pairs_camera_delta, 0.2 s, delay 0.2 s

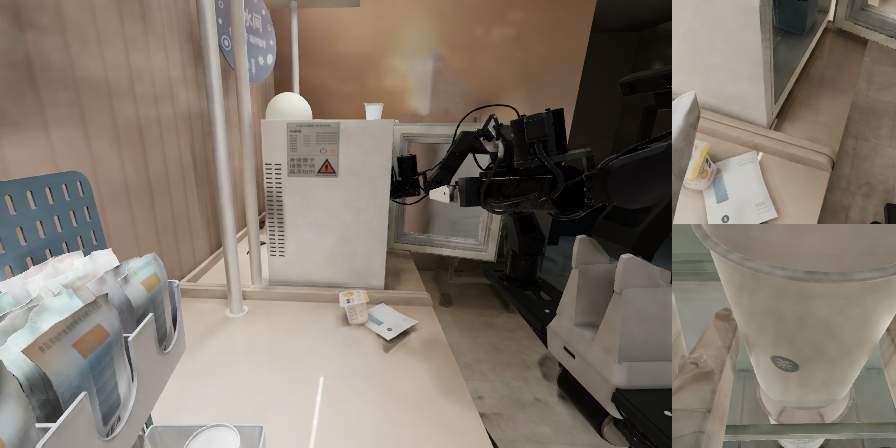R 43 -86 961, -98 13 17, 13 -28 95, 61. L 221 -56 562, -27 -6 96, 96 -8 27, 98. Camera 428, 0 -96 -28

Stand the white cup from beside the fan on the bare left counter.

R: position x=+0 y=-3 z=-1 rotation rx=+0.0 ry=-0.1 rz=+0.3 grip=-7 | L: position x=+0 y=+0 z=+0 rotation rx=+0.0 ry=+0.1 rz=+0.0 grip=+1
